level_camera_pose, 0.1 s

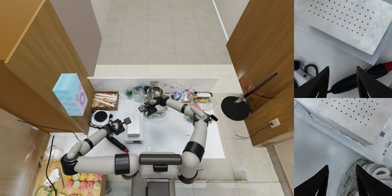R -13 1150 527, -36 90 -26, -53 4 85, 39. L -200 1142 409, 25 93 29, 44 16 -88, 39. Camera 1346, -1 86 50, 100 1 0
R497788382464590474447504585039 L450785352525593529544516412039

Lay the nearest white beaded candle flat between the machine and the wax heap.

R506787378466591479456504589037 L448784361516594529531523408037
